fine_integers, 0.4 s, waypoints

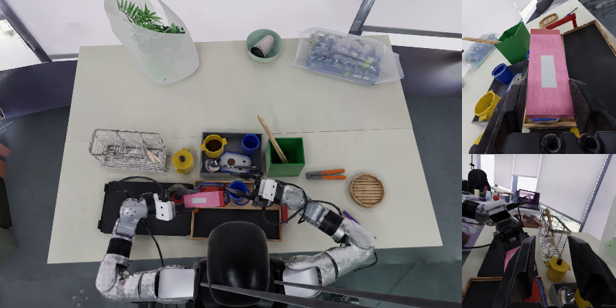R 246 7 221, 28 95 12, 93 -30 21, 31. L 225 116 126, 21 -95 -25, -88 -7 -47, 40. Camera -26 20 1103, 37 -1 -93, -3 -100 0
24621,669,22071,-12316,-11544,-16448,3146,22507,11613,12580,12885,-17192,15169,3965

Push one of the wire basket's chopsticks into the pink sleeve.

27815,10098,22021,-16253,-16173,-14553,3034,22480,11794,12487,12973,-17236,15122,0
